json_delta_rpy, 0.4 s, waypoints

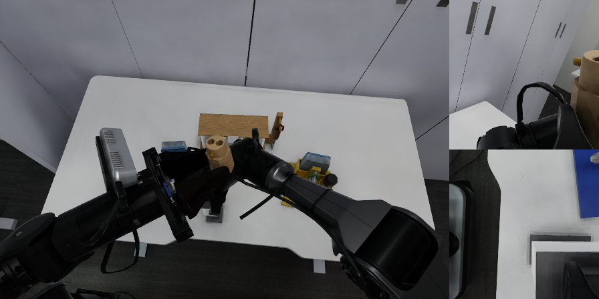R 276 84 199, -3 33 -94, 100 4 -1, 30. L 218 50 518, 54 -84 2, -79 -51 34, 30. Camera 83 24 858, 42 4 -91, 9 -100 0

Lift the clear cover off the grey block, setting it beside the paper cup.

{"right": {"position": {"x": -29.6, "y": 60.5, "z": -21.6}, "rotation": {"roll": 0.9, "pitch": -0.2, "yaw": 4.5}, "grip": 0.23}, "left": {"position": {"x": -5.1, "y": -3.2, "z": 3.5}, "rotation": {"roll": -1.0, "pitch": -0.4, "yaw": -1.5}, "grip": 0.00}}
